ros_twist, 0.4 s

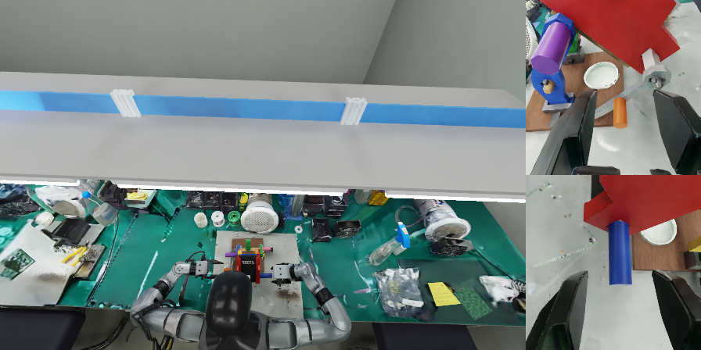R 216 -114 111, 4 72 -69, 99 9 15, 44. L 220 117 109, 16 -92 -35, -98 -9 -20, 41. Camera -48 -66 1090, 64 3 -76, 7 -100 2

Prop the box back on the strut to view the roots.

right_twist: {linear: {x: 0.000, y: 0.000, z: 0.000}, angular: {x: 0.00, y: 0.00, z: 0.00}}
right_gripper: {position: 0.043}
left_twist: {linear: {x: 0.009, y: 0.021, z: -0.048}, angular: {x: 0.21, y: 0.10, z: 0.03}}
left_gripper: {position: 0.042}
